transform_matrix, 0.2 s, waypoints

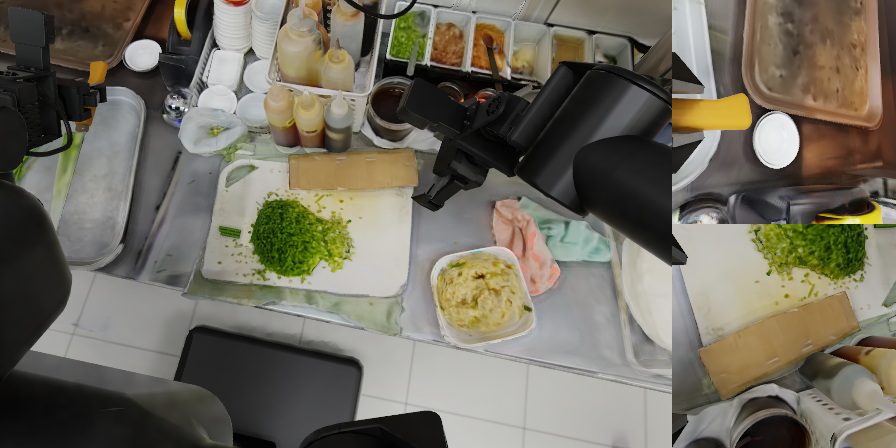R 415 -282 138, 13 37 -92, 98 -17 6, 100. L 474 318 98, 67 17 -73, 10 -99 -14, 29. Camera 111 -201 753, 29 6 -95, 20 -98 0
right matrix: 0.134 0.983 0.125 0.415 0.913 -0.172 0.369 -0.282 0.384 0.065 -0.921 0.138; gripper: 0.100
left matrix: 0.739 0.095 0.667 0.474 -0.025 -0.985 0.169 0.318 0.673 -0.142 -0.726 0.098; gripper: 0.029

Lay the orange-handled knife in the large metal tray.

right matrix: -0.065 0.998 0.016 0.432 0.956 0.057 0.287 -0.243 0.286 0.034 -0.958 0.117
left matrix: 0.734 0.163 0.659 0.484 0.030 -0.977 0.209 0.332 0.678 -0.134 -0.723 0.085; gripper: 0.000
